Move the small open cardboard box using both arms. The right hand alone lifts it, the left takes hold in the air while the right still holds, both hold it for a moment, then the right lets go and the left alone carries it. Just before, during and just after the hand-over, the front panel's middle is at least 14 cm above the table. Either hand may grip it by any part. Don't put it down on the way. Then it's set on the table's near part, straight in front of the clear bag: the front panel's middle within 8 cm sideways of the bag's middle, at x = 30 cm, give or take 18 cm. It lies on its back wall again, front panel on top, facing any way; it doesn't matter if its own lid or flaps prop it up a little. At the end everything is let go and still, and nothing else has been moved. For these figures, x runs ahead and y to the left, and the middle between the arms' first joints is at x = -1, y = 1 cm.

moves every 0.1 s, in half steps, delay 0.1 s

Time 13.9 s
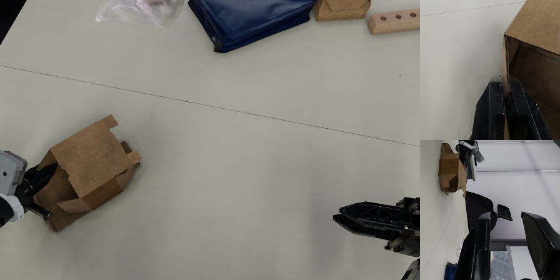C563 R538623289402500519499400500026e583597249 L434663324543543579588499452001e437629252

L499504496
hold
hold
hold
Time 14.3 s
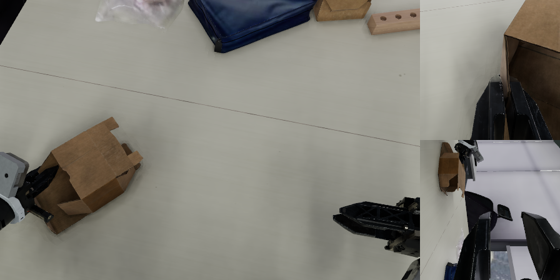C563 R538623289402500519499400500026e583597249 L434664324543545578588499452001e437629251

hold
L498500500500500500525
L500500500500500500525
L500500500500500500517
hold
